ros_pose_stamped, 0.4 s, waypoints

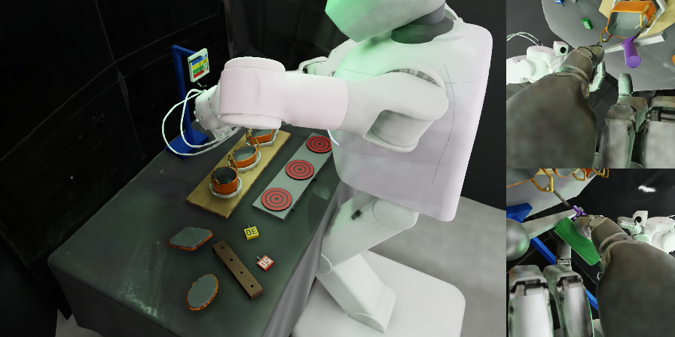R 419 -109 148, 15 82 -56, -99 14 -7, 16, tips -41 -83 196, -40 -108 195, -24 -79 95, -4 -82 90, 15 -87 80. L 442 17 188, -28 -50 -82, 90 -43 -4, 32, tips -47 76 196, -45 117 196, -25 78 98, -4 80 93, 15 85 83. Camera -16 879 870, 32 -66 -68, -90 -43 -2
right_pose: {position: {x: 0.4187, y: -0.1090, z: 0.1484}, orientation: {x: -0.592, y: 0.655, z: 0.286, w: 0.372}}
right_gripper: {position: 0.0163}
right_thumb: {thumb_x: -0.0413, thumb_y: -0.0835, thumb_z: 0.1958}
right_index: {index_x: -0.0402, index_y: -0.1083, index_z: 0.1954}
right_middle: {middle_x: -0.0238, middle_y: -0.0793, middle_z: 0.0953}
right_ring: {ring_x: -0.0040, ring_y: -0.0815, ring_z: 0.0903}
right_little: {little_x: 0.0150, little_y: -0.0870, little_z: 0.0805}
left_pose: {position: {x: 0.4418, y: 0.0172, z: 0.1878}, orientation: {x: 0.806, y: 0.512, z: -0.261, w: 0.141}}
left_gripper: {position: 0.0323}
left_thumb: {thumb_x: -0.0468, thumb_y: 0.0761, thumb_z: 0.1962}
left_index: {index_x: -0.0451, index_y: 0.1173, index_z: 0.1963}
left_middle: {middle_x: -0.0253, middle_y: 0.0783, middle_z: 0.0978}
left_ring: {ring_x: -0.0040, ring_y: 0.0799, ring_z: 0.0932}
left_little: {little_x: 0.0148, little_y: 0.0847, little_z: 0.0829}

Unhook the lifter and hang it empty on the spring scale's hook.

right_pose: {position: {x: 0.4193, y: -0.1090, z: 0.1391}, orientation: {x: -0.593, y: 0.654, z: 0.285, w: 0.374}}
right_gripper: {position: 0.0000}
right_thumb: {thumb_x: -0.0414, thumb_y: -0.0831, thumb_z: 0.1959}
right_index: {index_x: -0.0401, index_y: -0.1078, index_z: 0.1952}
left_pose: {position: {x: 0.4504, y: 0.0123, z: 0.1732}, orientation: {x: 0.797, y: 0.524, z: -0.245, w: 0.172}}
left_gripper: {position: 0.0343}
left_thumb: {thumb_x: -0.0466, thumb_y: 0.0765, thumb_z: 0.1962}
left_index: {index_x: -0.0448, index_y: 0.1166, index_z: 0.1962}
left_middle: {middle_x: -0.0252, middle_y: 0.0782, middle_z: 0.0978}
left_ring: {ring_x: -0.0041, ring_y: 0.0800, ring_z: 0.0931}
